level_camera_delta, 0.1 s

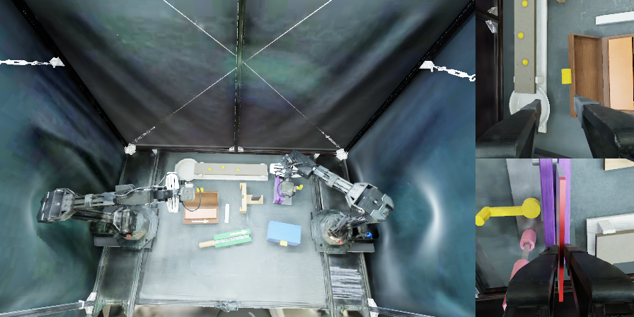R 232 1078 430, 0 100 -3, -99 1 13, 4. L -192 974 339, 47 79 39, 4 42 -90, 30. Camera 1239, 1 90 44, 100 -2 0

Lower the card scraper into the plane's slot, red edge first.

R480473488489517507496 L516498505518509513499
